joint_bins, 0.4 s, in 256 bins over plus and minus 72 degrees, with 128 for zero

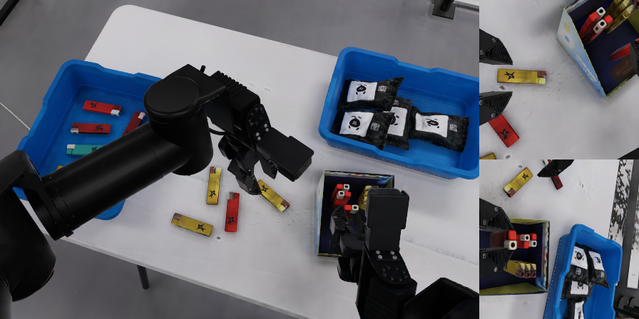R joints -3 -12 29 -123 -41 65 -42, 433 -14 117, 69 20 -70, 27 -96 0, 23. L joints -43 37 -53 -85 -26 11 -79, 470 151 69, -1 -24 -97, -92 39 -8, 36. Camera 126 82 874, 42 14 -90, 31 -95 0

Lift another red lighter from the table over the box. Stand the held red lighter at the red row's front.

121 125 136 145 126 112 129 28 121 117 116 140 116 132 124 88
